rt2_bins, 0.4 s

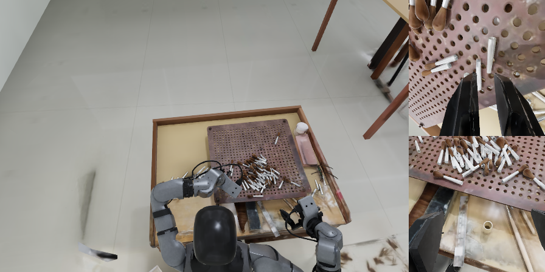R 169 -272 160, 73 33 -60, 41 -91 -1, 80. L 298 -37 96, 32 -26 -91, -70 59 -41, 15. Camera -111 25 1011, 57 2 -82, 1 -100 -2

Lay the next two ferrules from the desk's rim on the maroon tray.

0 128 128 128 128 128 128 0 120 149 127 128 130 128 205
